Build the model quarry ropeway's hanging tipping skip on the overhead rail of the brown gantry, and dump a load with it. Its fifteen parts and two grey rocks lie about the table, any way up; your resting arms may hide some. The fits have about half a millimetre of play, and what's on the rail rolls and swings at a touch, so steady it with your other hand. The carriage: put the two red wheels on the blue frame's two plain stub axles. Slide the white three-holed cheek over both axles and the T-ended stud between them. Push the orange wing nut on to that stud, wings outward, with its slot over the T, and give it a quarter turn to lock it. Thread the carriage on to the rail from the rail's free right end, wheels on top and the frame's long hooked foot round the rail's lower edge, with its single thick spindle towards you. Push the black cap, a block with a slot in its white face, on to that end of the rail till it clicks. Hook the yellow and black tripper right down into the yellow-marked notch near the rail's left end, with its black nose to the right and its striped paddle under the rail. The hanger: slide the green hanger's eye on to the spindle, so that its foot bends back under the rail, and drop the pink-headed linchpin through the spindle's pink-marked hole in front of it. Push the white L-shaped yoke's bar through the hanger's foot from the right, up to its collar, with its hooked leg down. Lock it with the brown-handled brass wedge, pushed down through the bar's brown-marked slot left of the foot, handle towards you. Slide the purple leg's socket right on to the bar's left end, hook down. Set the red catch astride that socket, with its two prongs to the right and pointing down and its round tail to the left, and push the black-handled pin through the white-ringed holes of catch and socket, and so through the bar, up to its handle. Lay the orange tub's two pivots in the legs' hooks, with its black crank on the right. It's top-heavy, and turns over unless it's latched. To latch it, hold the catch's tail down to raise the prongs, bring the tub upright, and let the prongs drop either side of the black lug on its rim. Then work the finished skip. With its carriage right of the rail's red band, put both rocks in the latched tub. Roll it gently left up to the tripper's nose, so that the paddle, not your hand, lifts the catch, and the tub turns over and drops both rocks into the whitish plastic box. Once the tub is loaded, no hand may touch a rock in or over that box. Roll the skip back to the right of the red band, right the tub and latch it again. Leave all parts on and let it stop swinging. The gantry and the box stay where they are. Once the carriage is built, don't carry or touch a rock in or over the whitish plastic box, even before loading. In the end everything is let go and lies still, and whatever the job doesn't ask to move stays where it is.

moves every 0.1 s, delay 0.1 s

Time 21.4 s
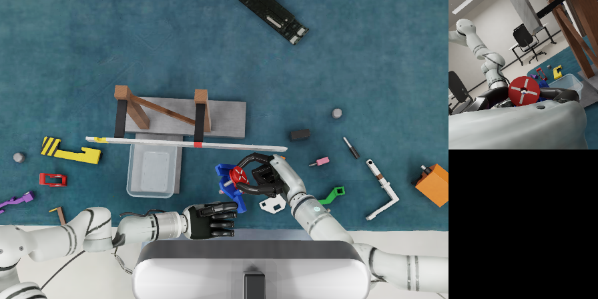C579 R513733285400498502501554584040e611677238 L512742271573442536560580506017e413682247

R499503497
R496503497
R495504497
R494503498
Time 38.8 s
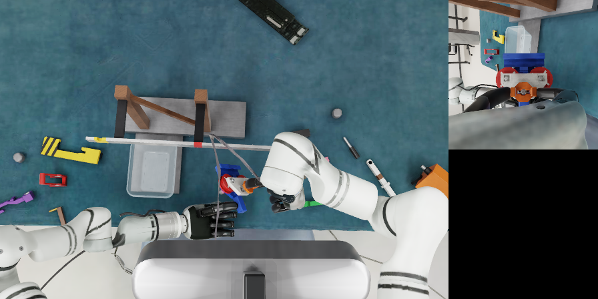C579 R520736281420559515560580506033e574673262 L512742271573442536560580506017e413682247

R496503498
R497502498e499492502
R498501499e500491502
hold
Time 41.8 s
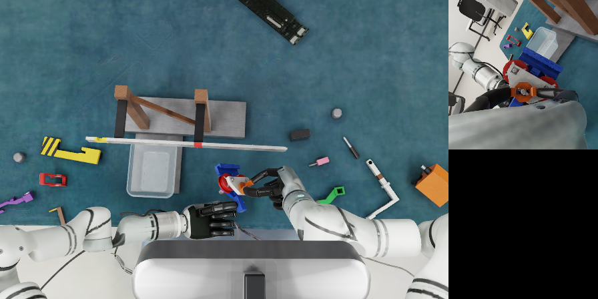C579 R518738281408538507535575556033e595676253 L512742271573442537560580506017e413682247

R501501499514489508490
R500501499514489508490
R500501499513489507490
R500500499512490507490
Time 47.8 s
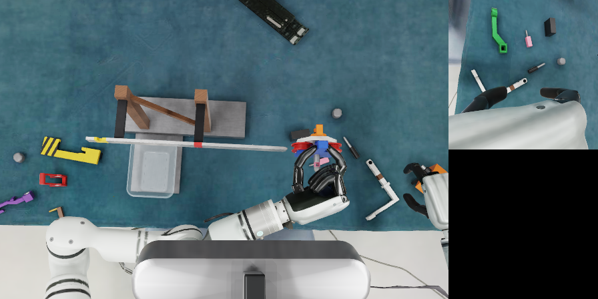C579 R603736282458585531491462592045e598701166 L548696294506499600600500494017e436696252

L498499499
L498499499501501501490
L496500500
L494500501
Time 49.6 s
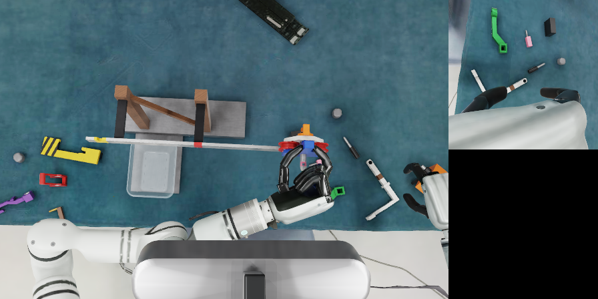C579 R603736282458585531491462592045e598701166 L541696294508498600600501492017e428694251

L485500501500501501490
L485500501
L484500501
L485500501
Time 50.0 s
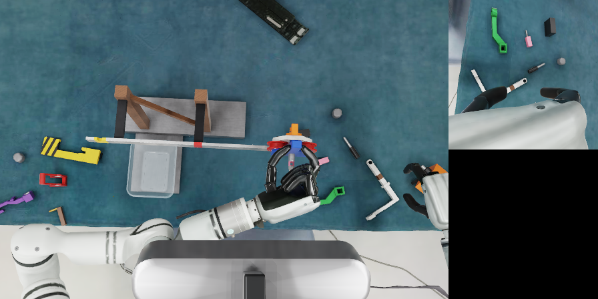C579 R603736282458585531491462592045e598701166 L535696294509499600600501491017e423693249

L485500501
L486500501
L486500501
L487500501
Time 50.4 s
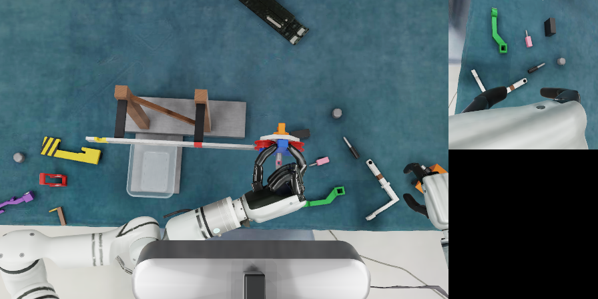C579 R603736282458585531491462592045e598701166 L529696294509499600600501491017e417691246

L487500501
L487500501
L488501501
L490501501
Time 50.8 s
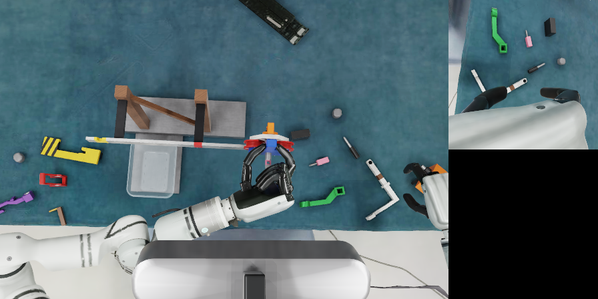C579 R603736282458585531491462592045e598701166 L524696294509498600600501491017e413688245

L492500501
L494500501
L495501501
L494501501
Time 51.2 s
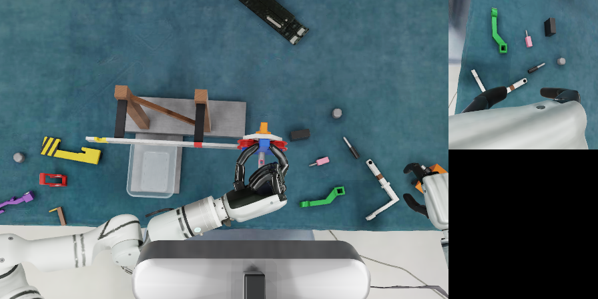C579 R603736282458585531491462592045e598701166 L521696295509498600600502491017e411686244

L493501501
L493501501
L495501501
L498501501
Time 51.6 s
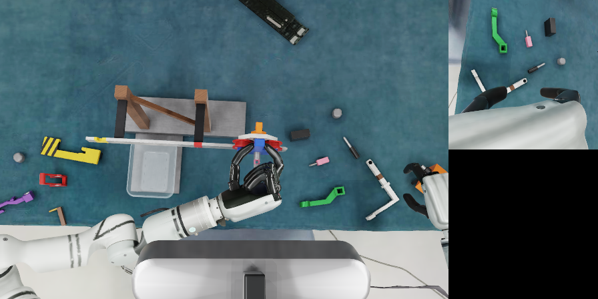C579 R603736282458585531491462592045e598701166 L519696295509498600600502491017e410684244

hold
hold
hold
R489504506498500502481 L499500501500500501523
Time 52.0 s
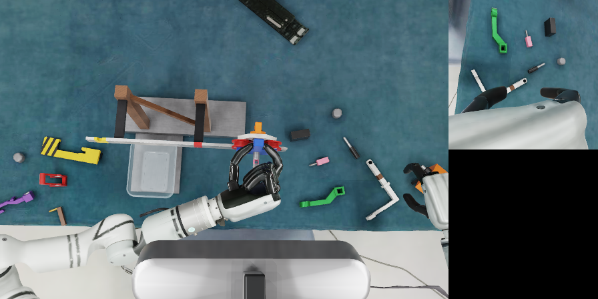C579 R603736282458585531491462592045e598701166 L519696295509498600600502491017e409684244

R478509513497500505481 L499500501500500501523
R463516523495498505492 L498501490499500500512
R456521529493497504500 L498501477499500499505
R452525534491494499500 L481509479492497492500
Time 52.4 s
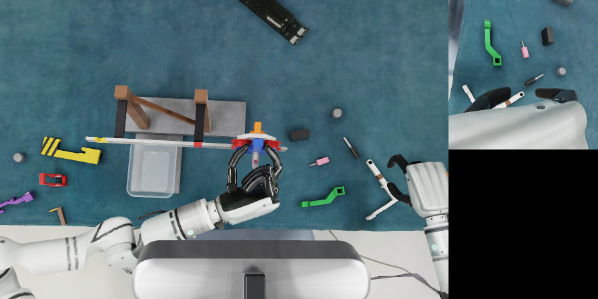C579 R593741289453584526493466594032e601702171 L518696292509497600600502491028e408684242

R453529537490492495500 L464516487485494485500
R455531537490492490500 L453516493484492482500
R459533536489493487500 L450516495483492480500
R463532532490496487500 L447518497482491479500
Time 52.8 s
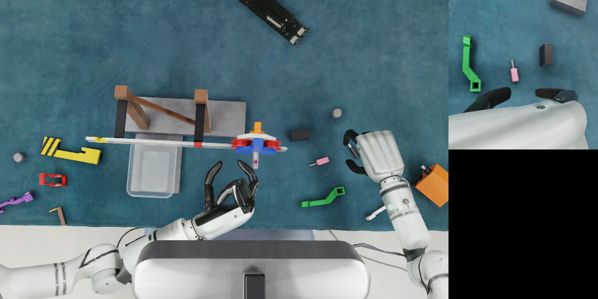C579 R574753304457590510482481596032e611701193 L504702287503519598598479501028e402688232

R467530529491498487500 L447518496482491479500
R470526523493501490500 L447517496482491479500
R474522520494503492500 L447518496482491479500
R480517514495503495500e481498539 L447518497482491480500
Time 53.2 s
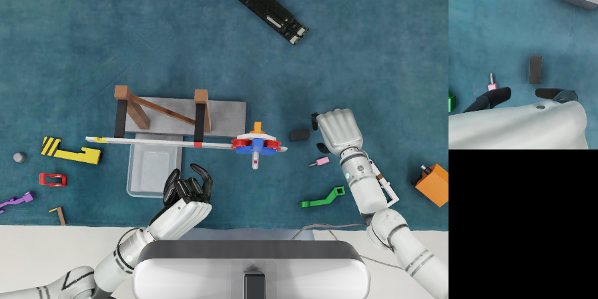C579 R560764315472596498479496598032e611696221 L483710285502546589585453523028e396687221

R483512510497503497500 L446518497481491480500
R493507505 L446518497481491480500
R497503501 L446518497482491480500
R502501500 L447518497482491481500
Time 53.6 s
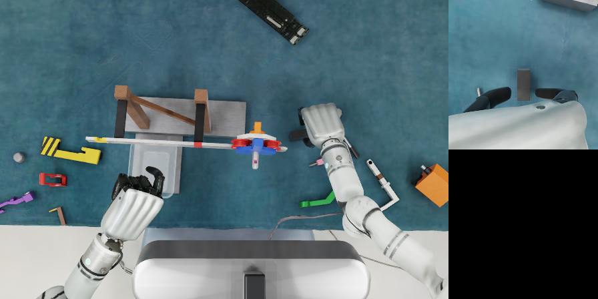C579 R555768319475597495482500598032e606696231 L462718284511568573563439547028e392682213

L447518497482491481500
L448518497482491482500
L448518497482491482500
L449517497482491482500
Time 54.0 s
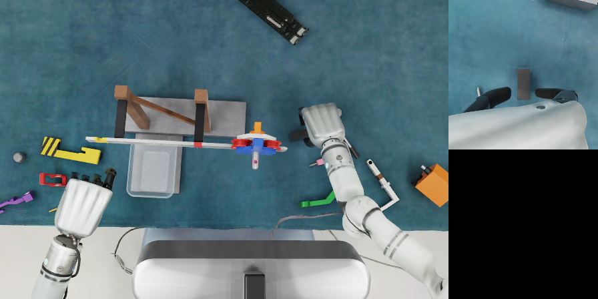C579 R555768319475597495482500598032e606696231 L441726282526580554538440571028e389675208

L449517497483491483500
L453516497484492485500
L457516498485493487500
L465513498487495489500
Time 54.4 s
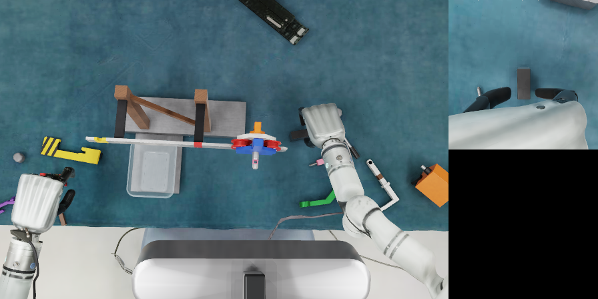C579 R555768319475597495482500598032e606696231 L422732281543582537514453587028e388666207

L471511499490496491500
L479508499493497493500
L484506499494498495500
L493502500497499498500
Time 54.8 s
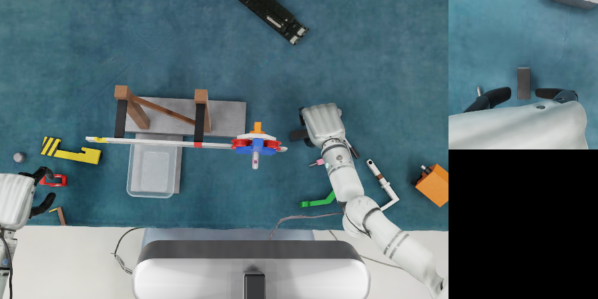C579 R555768319475597495482500598032e606696231 L411737280553580529503464593028e387663207

L497500501
hold
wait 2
R499507500
R497513499
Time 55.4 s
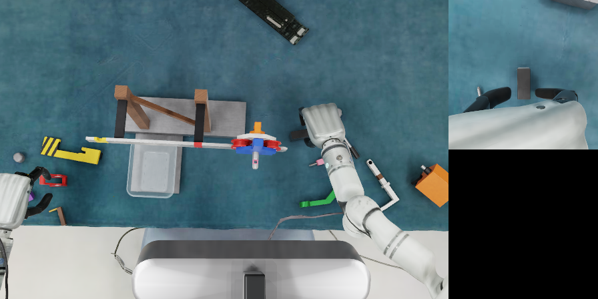C579 R555769319475597495482500598032e605697231 L410737280553580528502466594028e387662207

R496516499
R496515499
R497513500500499500500
R497511500
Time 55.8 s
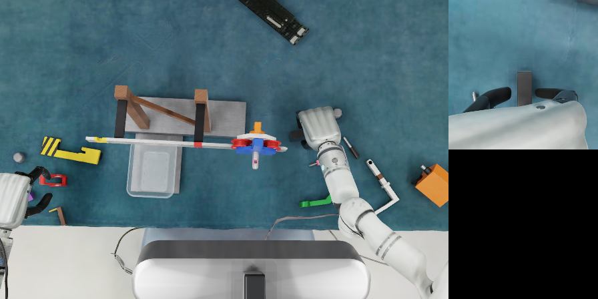C579 R554775318476597495482500598032e603701230 L410737280553580528502466594028e387662207

R498506501500500501478
R499502500500500501478
R500500501500500500493
R500500501500500500493
